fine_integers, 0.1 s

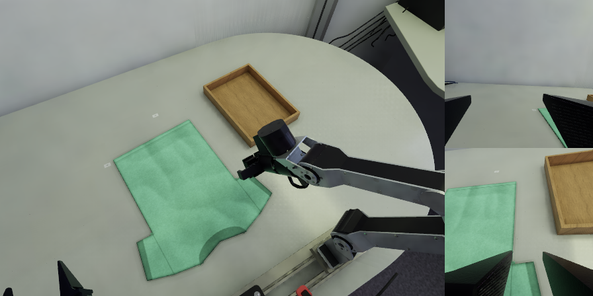R 294 -218 113, 62 10 -78, 5 -99 -9, 36. L 241 291 210, 100 -3 -4, -2 -100 5, 88. Camera 50 14 733, 43 -25 -87, -50 -86 0
29388,-21784,11260,-28724,-317,-10007,3569,24101,29086,20957,22254,234,21465,8780

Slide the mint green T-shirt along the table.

30734,-19986,9102,-29642,-576,-7615,3234,24101,29086,20957,22254,234,21465,8780
